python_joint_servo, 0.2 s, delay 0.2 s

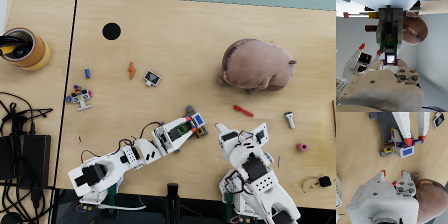R joints -39 -59 38 83 -10, 123 -109 99, 36 20 -91, 84 35 41, 31. L joints 56 -3 69 -69 93, 141 -29 101, 51 -86 3, 86 51 0, 21. Camera 101 17 669, 12 1 -99, 7 -100 0
right.servo_j([-0.689, -1.036, 0.666, 1.455, -0.179])
right.gripper.move(0.031)
left.servo_j([0.985, -0.059, 1.205, -1.203, 1.621])
left.gripper.move(0.021)

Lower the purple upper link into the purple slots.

right.gripper.move(0.032)
left.servo_j([0.975, -0.384, 0.842, -0.148, 1.655])
left.gripper.move(0.018)
